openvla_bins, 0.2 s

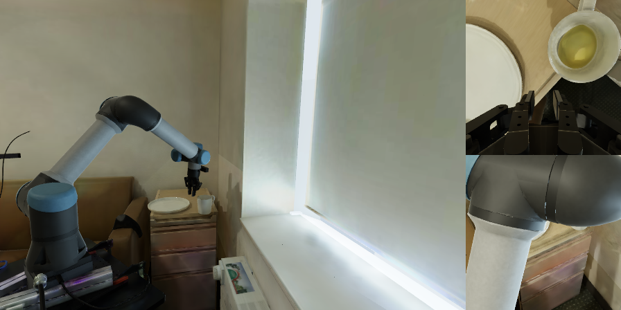R -249 226 1378, -13 97 21, 79 23 -57, 26. Camera 540, 2 -99 -13

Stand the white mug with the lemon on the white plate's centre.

143 107 147 113 120 107 77
